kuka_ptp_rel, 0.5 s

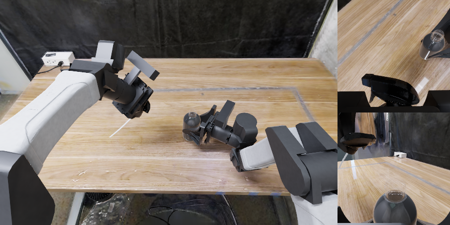R joints 9 134 65 69 -49 0, 506 -42 57, 53 85 0, 85 -53 1, 56. L joints -11 112 104 -45 15 33, 472 134 170, 52 -37 -77, -72 -68 -16, 28. Camera 34 19 634, 68 2 -73, 1 -100 -2

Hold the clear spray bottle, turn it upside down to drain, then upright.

R: GRIP(15.6)
L: PTP_REL {A1 3.44, A2 8.10, A3 4.79, A4 -8.58, A5 -5.67, A6 8.99}
L: GRIP(0.0)
